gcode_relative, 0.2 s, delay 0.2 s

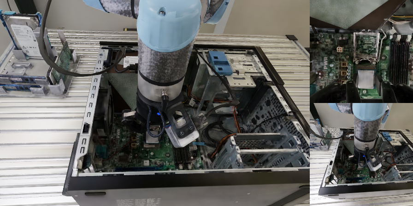R 469 -82 46, -4 0 -100, 4 100 0, 37. Camera 719 -130 462, -64 12 -76, 10 99 7

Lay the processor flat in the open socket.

G91 G1 X-0.7 Y0.4 Z-2.9 A0.0 B0.0 C0.0 S0.0
